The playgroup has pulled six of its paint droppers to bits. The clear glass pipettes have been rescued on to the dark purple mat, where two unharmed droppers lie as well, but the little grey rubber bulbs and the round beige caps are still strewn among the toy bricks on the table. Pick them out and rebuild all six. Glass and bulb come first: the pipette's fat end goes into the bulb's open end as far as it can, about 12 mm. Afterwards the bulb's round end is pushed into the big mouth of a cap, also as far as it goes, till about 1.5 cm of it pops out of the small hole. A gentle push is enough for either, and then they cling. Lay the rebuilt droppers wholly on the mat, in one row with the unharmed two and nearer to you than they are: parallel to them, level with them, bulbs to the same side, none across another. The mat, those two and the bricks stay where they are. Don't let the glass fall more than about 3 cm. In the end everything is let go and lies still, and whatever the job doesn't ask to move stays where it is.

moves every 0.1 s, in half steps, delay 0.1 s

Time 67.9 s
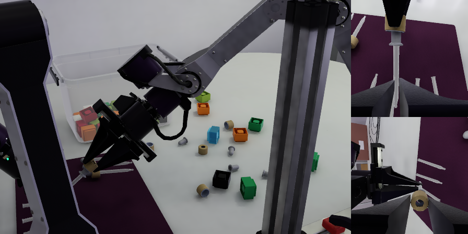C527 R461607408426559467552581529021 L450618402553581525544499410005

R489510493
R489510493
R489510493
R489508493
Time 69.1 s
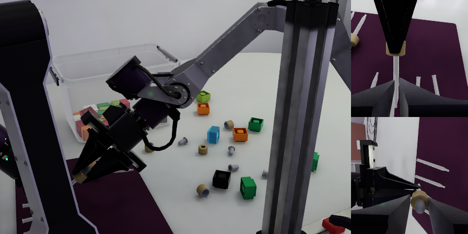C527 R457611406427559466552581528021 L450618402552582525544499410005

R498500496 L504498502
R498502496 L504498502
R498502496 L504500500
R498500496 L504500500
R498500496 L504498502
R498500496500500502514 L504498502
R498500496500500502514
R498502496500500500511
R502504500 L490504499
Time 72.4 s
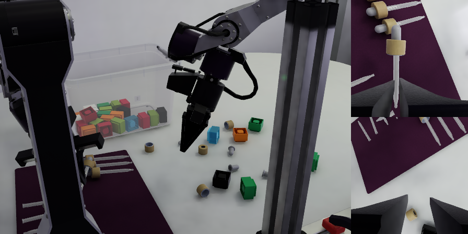C527 R506609427466593484508520598028 L458618411533593517594468492005

R560506528515472487500 L517500515486468503496
R562508527515472485500 L517500515486468503496
R562508527515472485500 L517502517486470503496
R560510524513470485500 L517502517486468503496
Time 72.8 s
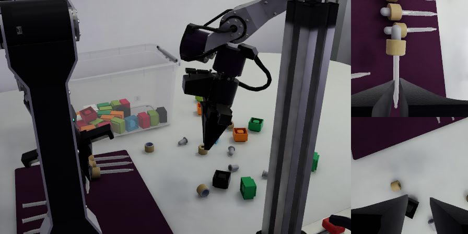C527 R517610433478597490488507599028 L460618413527595514594471519005

R560514524511470485500 L517502515486468503496
R560520524511470483500 L519502515488468503496
R558526524511470481500 L519502515488468503496
R543540515509470481500 L517502513488468503496
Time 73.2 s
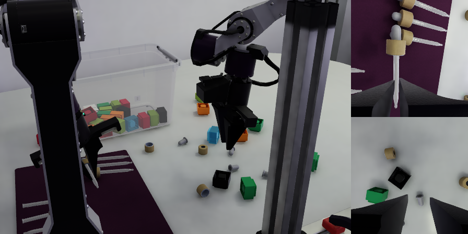C527 R528613438490599496465500594028 L462619416521597512585476546005

R529554508507468481500 L517502513488468505496
R514542501503480488500 L517504513488468505496
R506522498500494494500 L519504513488468503496
R500506498 L519504513490466505496
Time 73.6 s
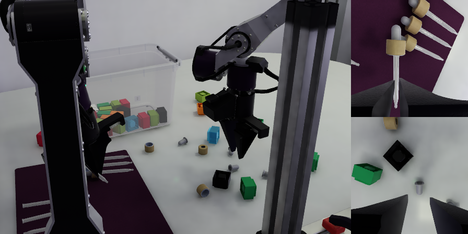C527 R533620440500600499451501587028 L463619419515598510571482568005

L517504513490466505496
L519504513490468505496
L517506513490466505496
L519506513492466507496
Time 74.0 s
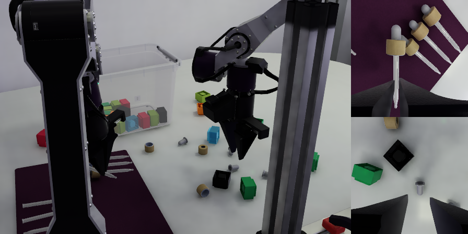C527 R533620440500600499451501587028 L465619421509599507550489586005

L519506513492466507496
L519506511492468507496
L519506511492468507496
L519506511492466507496
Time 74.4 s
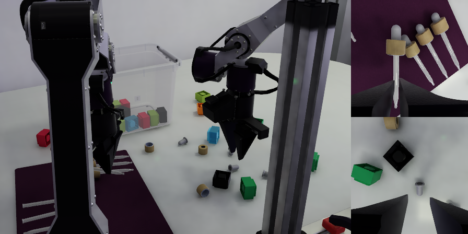C527 R533620440500600499451501587028 L467620423503600504525495597005

L517508513494466506496
L517510513494466506496
L517510511495466508496
L517510511495466508496
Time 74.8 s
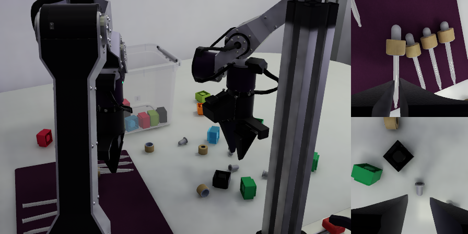C527 R533620440500600499451501587028 L469621426497600501497498600005

L517512509497468508496
L515516507497466508496
L514518505497466508496
L510518503496482506496
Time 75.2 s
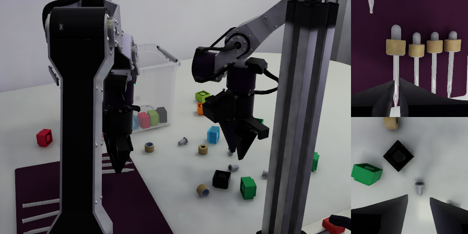C527 R533620440500600499451501587028 L471623428491600499471499596005

L508518501
L506518500498498500496
L504520500
L504520500
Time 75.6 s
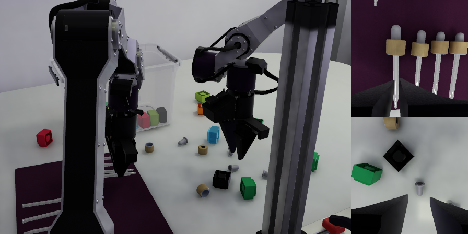C527 R533620440500600499451501587028 L472625428489599497465499594005

L504516498
L506510496
L506506496
L504504498
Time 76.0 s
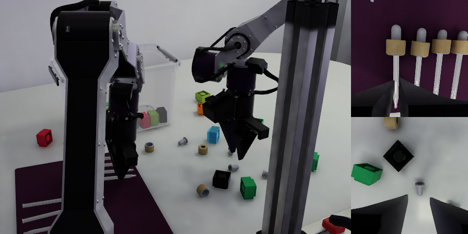C527 R533620440500600499451501587028 L472627429489599497465499594005

L504504498
L504502498
L504502498
L504502498
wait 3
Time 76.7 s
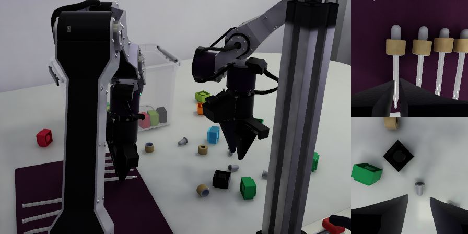C527 R533620440500600499451501587028 L472628428489599497465499594005

hold
L500500500500498500520
L500500500500498500520
L500500500500500500514
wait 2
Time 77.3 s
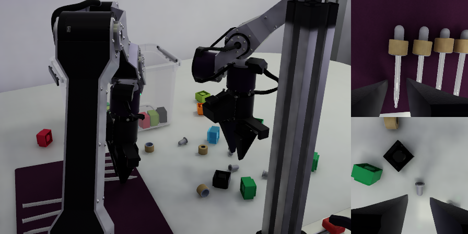C527 R533620440500600499451501587028 L472628428489599497465499594024

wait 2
L500480500
L500460500
L488446495502502498500
L475440494506504498500
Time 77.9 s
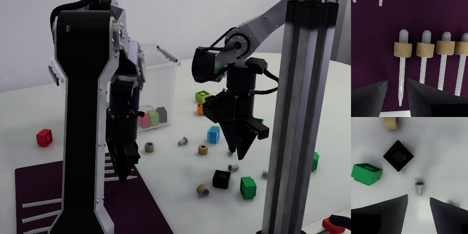C527 R533620440500600499451501587028 L472625427489599495465501594024

L456456481506502496500
L442474474506500496500
L435490467504500496500
L435498465502500494500
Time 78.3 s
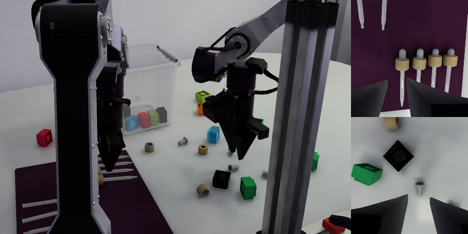C527 R533620440500600499451501587028 L465618424492600498469499595024

L435502465502500494500
L435504467504500496500
L458502477
L464502479502498498500
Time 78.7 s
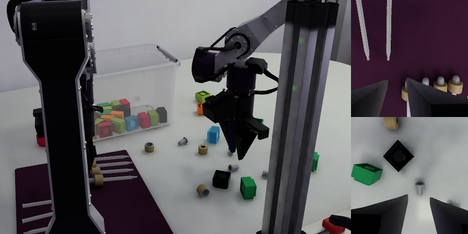C527 R533620440500600499451501587028 L455619417495600499471500596024

L464502481
L460504481502498498500
L471502486
L477502490502498498500
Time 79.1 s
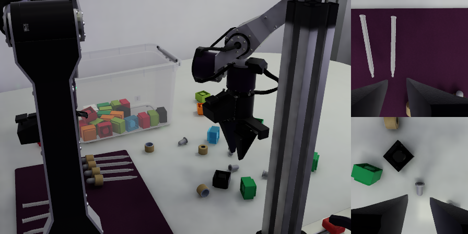C527 R533620440500600499451501587028 L449620414497600499472500596024

L479504492
L479504490502500498500
L481504489
L483504491
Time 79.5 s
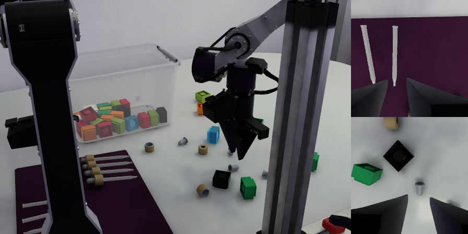C527 R533620440500600499451501587028 L446621412498600500473500596024

L483502493502500500500
L483504493
L488502495
L492500497
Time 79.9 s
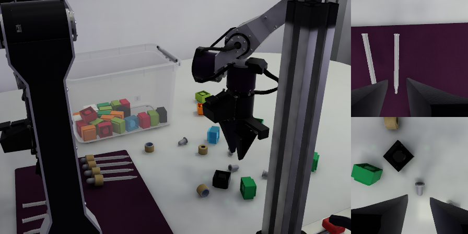C527 R533620440500600499451501587028 L444621411498600500474500596024

L496498498
hold
hold
hold
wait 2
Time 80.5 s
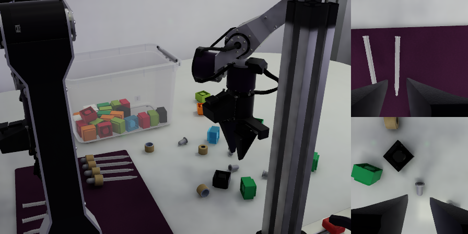C527 R533620440500600499451501587028 L443621411498600500473500596024

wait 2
R502518500 L500516500
R502536500 L502534500500502498500
R504546498 L502542498
R506544498 L502538494
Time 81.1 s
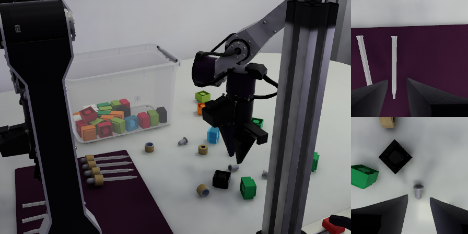C527 R533624440499600500451500587028 L443624411498600502474498597024

R504530498 L502524496
R504516498 L502516496
R502508500 L500514498
R500506500500500500472 L500510498500500500477
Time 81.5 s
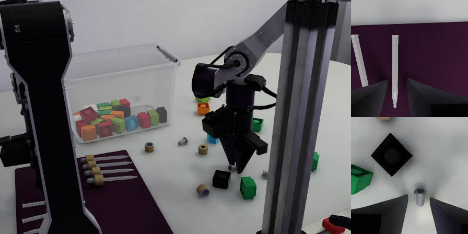C527 R533629440500600499451500587028 L443628411499600501474499597024

R500504500500500500472 L502508498498500500477
R500502500500500500486 L502508498498500500489
R500500500500500500491 L502508496
R500500500500500500491 L502508496
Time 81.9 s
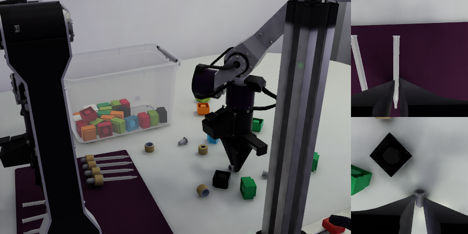C527 R533629440500600500451500587010 L443628411499600502474498597005

R500500500500500500491 L502508496
R500492500 L502508498
R502486500 L502508498
R500482500 L502508496
R498480502 L502508496
R496478502 L502508496
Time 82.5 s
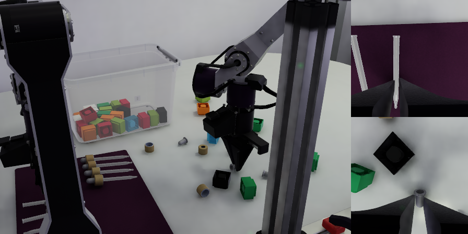C527 R534628439501600499451501587010 L443628411499600502474498597005

R496476502 L502508496
R496482502 L502508496
R496488502 L502508498
R498492502 L502508496
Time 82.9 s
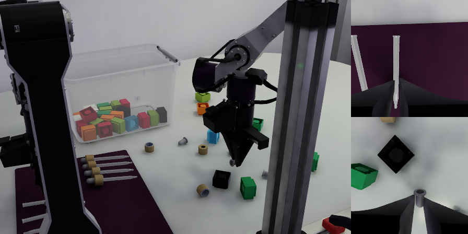C527 R533626439500600499451501587010 L443628411499600502474498597005

R498494500 L502508496
R498494502 L502508496
R498494502 L502508498
R498494500 L502508498
L502508496
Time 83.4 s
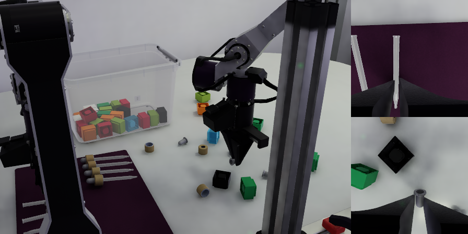C527 R533625439500600499451501587010 L443628411499600502474498597005

L502508496
L502508496
L502508498
R498478500504496506491 L502490496
R494458500509490511491 L502472496
R471450494515486519491 L502448498
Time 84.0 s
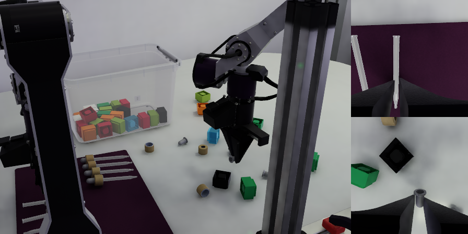C527 R533622440498600501449498586010 L443628410499600500474499597005

R453456487518484521491 L499432508
R437470483520482523491 L497450510504548502496
R428478481522480522491 L497474508504594502496
R424486480522480522491 L498492504502606500496
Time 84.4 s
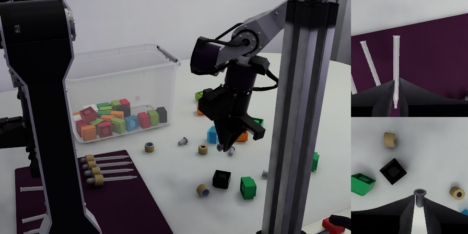C527 R524615438485598513442481579010 L443620410499600500499500600005

R424490478522480520491 L500496502500608500496
R424494478522480520491 L500496502500608500496
R424498478521480518491 L500496502500606500496
R426502477521482516491 L500496502500606500496
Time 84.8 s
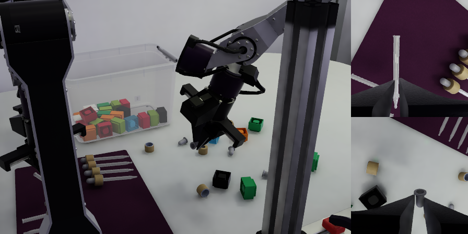C527 R510612435468592525437460567010 L443619410500600501572500569005

R426502477523482516491 L500496502500608500497
R426504475523482516491 L500498502500608500497
R426504473523484516491 L500498502500606500497
R426504473525484516491 L522490494497564488497
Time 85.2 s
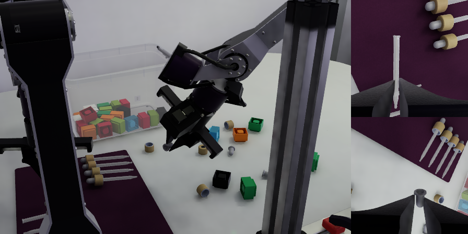C527 R495611432454582535437442552010 L443619410501600500600499494005

R426506473525484514491 L543484485490524477497
R432512469525486514491 L557478480488514471496
R433516465525486514491 L561478479488516469496
R460518471515490507491 L537484489493510480496
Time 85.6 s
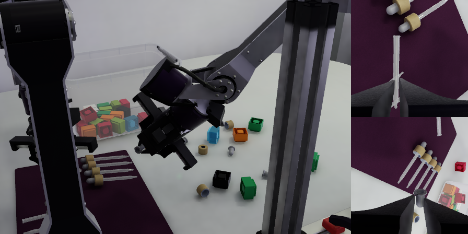C527 R482610428442568544440427534010 L451617406517598493594482472005

R480516471 L533486492495508482496
R488508475 L537486489494510478496
R486502477 L539486485492510479496
R493504482 L521490492495506488496
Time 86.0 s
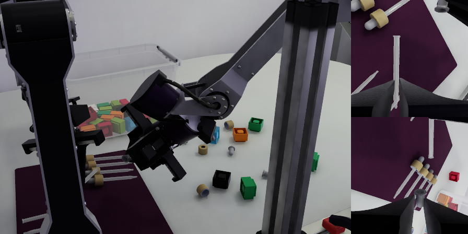C527 R477612424439565545441425529010 L459614403531594487589467468005

R495506486 L520492495495506490496
R497506490 L522490496497506490496
R495504488 L522490494497506490496
R497504490 L518492495497506490496
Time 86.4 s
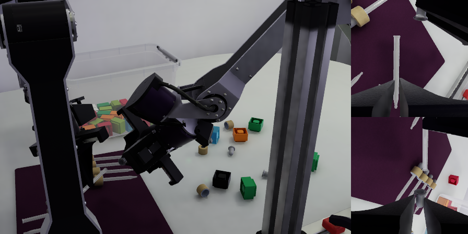C527 R476612421439565545441425528010 L463613402537591483585459466005

R497504490 L516492497497504492496
R497504492 L516494497497504492496
R495504492 L516492497497504492496
R498504494 L514492497497504492496
